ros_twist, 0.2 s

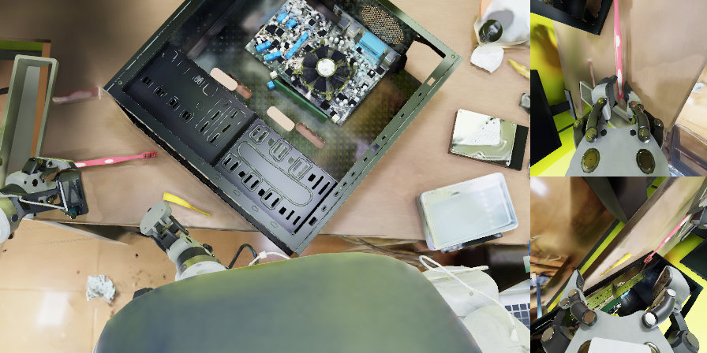R 308 129 43, 59 27 -76, 53 59 61, 121. L 438 312 36, 53 -49 -70, -79 2 -61, 9. Camera 184 -6 1103, 18 -2 -98, -13 -99 0

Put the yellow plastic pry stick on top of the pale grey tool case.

right_twist: {linear: {x: 0.018, y: 0.008, z: -0.001}, angular: {x: 0.03, y: -0.01, z: -0.09}}
right_gripper: {position: 0.121}
left_twist: {linear: {x: -0.018, y: 0.020, z: -0.002}, angular: {x: -0.01, y: -0.16, z: 0.37}}
left_gripper: {position: 0.000}
